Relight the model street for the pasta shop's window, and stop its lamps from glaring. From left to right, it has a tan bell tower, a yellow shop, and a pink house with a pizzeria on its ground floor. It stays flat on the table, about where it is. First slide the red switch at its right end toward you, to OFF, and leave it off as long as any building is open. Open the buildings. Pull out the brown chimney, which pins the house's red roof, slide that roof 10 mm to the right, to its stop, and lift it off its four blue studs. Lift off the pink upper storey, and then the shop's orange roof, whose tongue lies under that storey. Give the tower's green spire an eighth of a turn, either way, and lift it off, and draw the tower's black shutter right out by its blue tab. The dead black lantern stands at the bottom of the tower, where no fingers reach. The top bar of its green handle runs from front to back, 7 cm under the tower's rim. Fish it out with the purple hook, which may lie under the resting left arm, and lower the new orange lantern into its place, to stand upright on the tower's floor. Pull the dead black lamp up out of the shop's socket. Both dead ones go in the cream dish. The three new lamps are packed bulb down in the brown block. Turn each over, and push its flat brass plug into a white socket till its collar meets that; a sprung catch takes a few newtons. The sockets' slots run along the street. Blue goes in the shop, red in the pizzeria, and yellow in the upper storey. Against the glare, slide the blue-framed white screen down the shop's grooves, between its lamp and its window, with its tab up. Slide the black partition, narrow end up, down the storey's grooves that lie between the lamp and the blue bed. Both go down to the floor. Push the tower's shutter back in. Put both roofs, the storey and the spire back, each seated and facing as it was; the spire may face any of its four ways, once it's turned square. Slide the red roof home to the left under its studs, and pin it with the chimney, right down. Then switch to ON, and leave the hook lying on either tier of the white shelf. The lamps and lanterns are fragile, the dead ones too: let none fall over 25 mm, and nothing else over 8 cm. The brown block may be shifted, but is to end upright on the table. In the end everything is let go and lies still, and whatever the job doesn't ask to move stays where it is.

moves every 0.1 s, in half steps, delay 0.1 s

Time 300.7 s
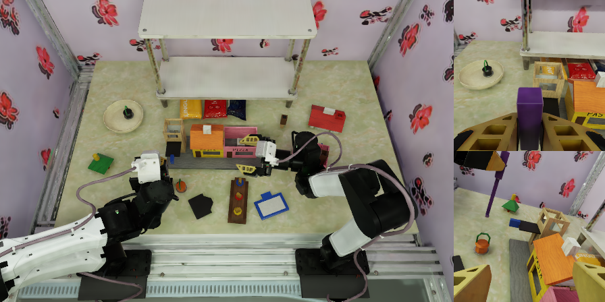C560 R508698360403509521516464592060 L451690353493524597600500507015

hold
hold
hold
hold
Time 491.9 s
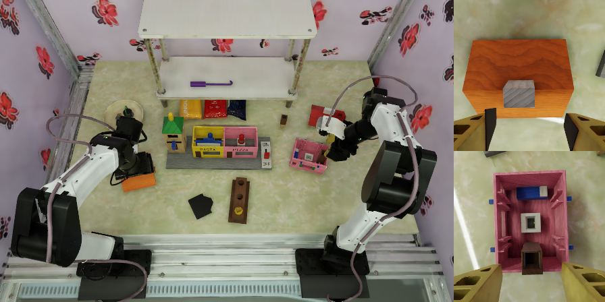C560 R577712373459590512528500596043 L431722358495597524597499523054

L478462521520494506500
L482466519518494505500
L487476513512496503500
L494488508506498502500
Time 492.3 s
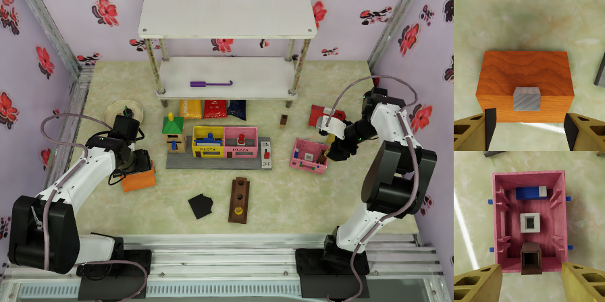C560 R577712373459590512528500596043 L429718360492595531597500525054

L498494506
L499496504
L502496504
L502496504
L502496504
L502496504
L502496504
L502496504
L502496504
hold
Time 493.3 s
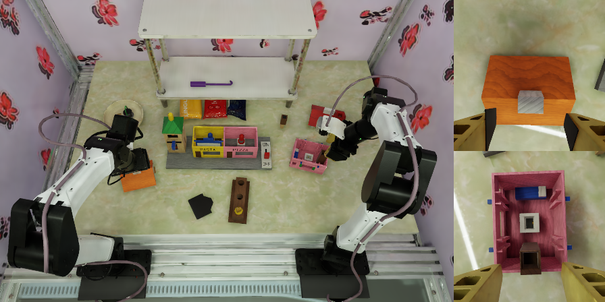C560 R577712373459590512528499596043 L428718360491594533597500526054

hold
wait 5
L502518501
L501530503
L501532503
